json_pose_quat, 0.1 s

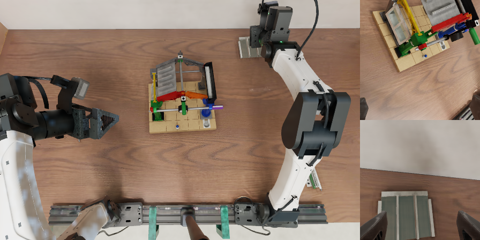R 631 -280 155, 81 -18 -56, -4 -97 24, 61. L 255 228 266, 40 -60 -70, -35 -80 49, 92. Camera 62 32 784, 33 -1 -94, 0 -100 0
{"right": {"position": [0.631, -0.280, 0.155], "rotation": [0.118, 0.882, 0.036, 0.455], "gripper": 0.061}, "left": {"position": [0.255, 0.228, 0.266], "rotation": [0.297, 0.915, -0.108, 0.252], "gripper": 0.092}}

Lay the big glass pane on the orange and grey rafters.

{"right": {"position": [0.634, -0.288, 0.129], "rotation": [0.067, 0.902, 0.033, 0.424], "gripper": 0.062}}
